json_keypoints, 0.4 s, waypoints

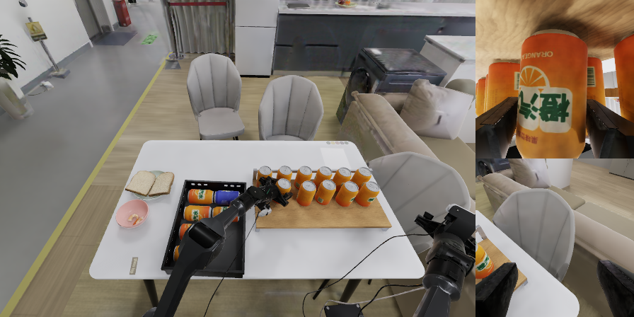R 247 -544 291, 61 -67 -44, -73 -69 4, 83. L 504 -119 123, 56 -68 -48, 79 61 6, 65. Camera -82 75 895, 70 0 -71, 1 -100 1
{"right": {"points": [174.2, -463.7, 343.0, 284.1, -508.3, 288.6, 209.7, -578.8, 292.8]}, "left": {"points": [437.7, -36.9, 180.0, 538.2, -92.7, 125.3, 470.4, -144.4, 120.1]}}

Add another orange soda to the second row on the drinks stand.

{"right": {"points": [174.0, -464.0, 343.0, 284.0, -508.6, 288.7, 209.5, -579.1, 292.6]}, "left": {"points": [429.9, -44.6, 195.8, 512.4, -119.8, 146.6, 476.9, -145.9, 146.7]}}
